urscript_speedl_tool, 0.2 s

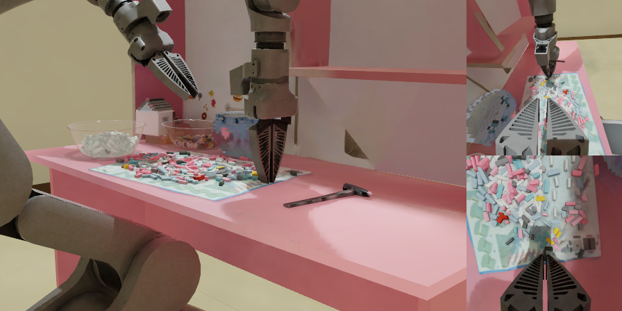R 65 243 1063, -1 100 0, 76 0 65, 5. L -94 95 1213, 60 70 -39, -63 11 -77, 17. Camera 258, 0 19 98, 100 0 0

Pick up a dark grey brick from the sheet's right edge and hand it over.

speedl(in_tool([-0.003, -0.005, -0.023, 0.00, 0.00, 0.00]), a=5) # right
rq_move(246) # right
speedl(in_tool([0.000, 0.000, 0.000, 0.00, 0.00, 0.00]), a=5) # left
rq_move(219) # left
